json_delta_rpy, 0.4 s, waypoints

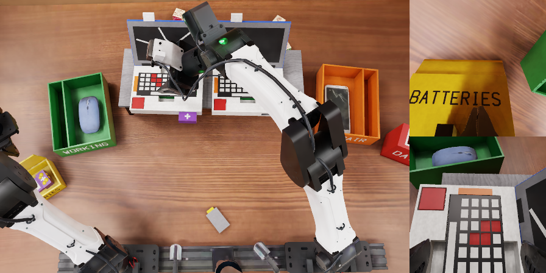R 422 132 157, 6 73 -68, 100 -5 4, 73. L 252 492 116, -18 -10 -98, 56 -83 -2, 0. Camera 24 27 902, 31 1 -95, -2 -100 -2

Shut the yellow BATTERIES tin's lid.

{"right": {"position": {"x": -1.1, "y": -0.4, "z": 0.8}, "rotation": {"roll": -0.1, "pitch": -0.3, "yaw": -0.1}}, "left": {"position": {"x": -20.2, "y": -14.7, "z": -5.0}, "rotation": {"roll": -0.5, "pitch": -0.1, "yaw": 0.1}}}
